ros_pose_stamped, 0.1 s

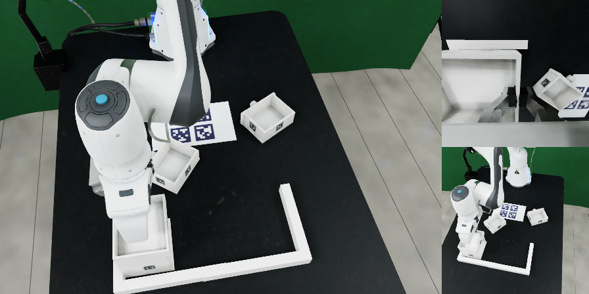R 510 -145 117, -1 -2 -100, -100 4 1, 4. Camera 853 -56 776, -54 11 -83, 19 98 0
pose: {position: {x: 0.5102, y: -0.1452, z: 0.1169}, orientation: {x: 0.694, y: -0.720, z: 0.003, w: 0.008}}
gripper: {position: 0.0039}

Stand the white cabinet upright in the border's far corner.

pose: {position: {x: 0.5108, y: -0.1484, z: 0.1156}, orientation: {x: 0.695, y: -0.719, z: 0.002, w: 0.001}}
gripper: {position: 0.0000}
